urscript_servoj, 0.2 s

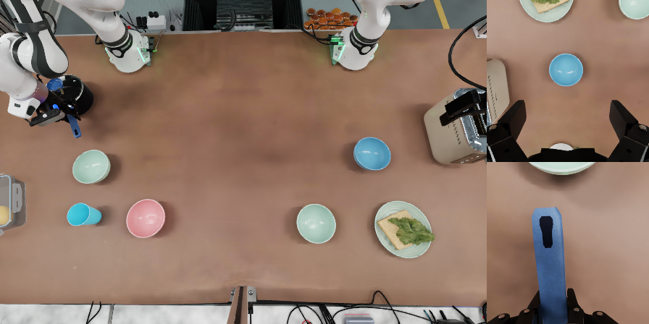R joints -10 -6 -12 -157 -3 148 -47, 356 -664 88, -4 1 -100, 47 -88 -3, 28. L joints -1 5 -4 -85 1 89 -7, 573 498 460, -2 1 -100, 3 -100 -1, 89. Camera 827 26 940, -32 -1 -95, 0 100 -1
servoj([-0.1829, -0.0992, -0.2047, -2.7390, -0.0453, 2.5910, -0.8281]) # right
rq_move(173) # right
servoj([-0.0177, 0.0813, -0.0617, -1.4907, 0.0172, 1.5523, -0.1194]) # left
rq_move(1) # left

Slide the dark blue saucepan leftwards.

servoj([-0.1432, -0.2072, -0.1474, -2.8390, -0.0571, 2.6282, -0.7558]) # right
rq_move(255) # right
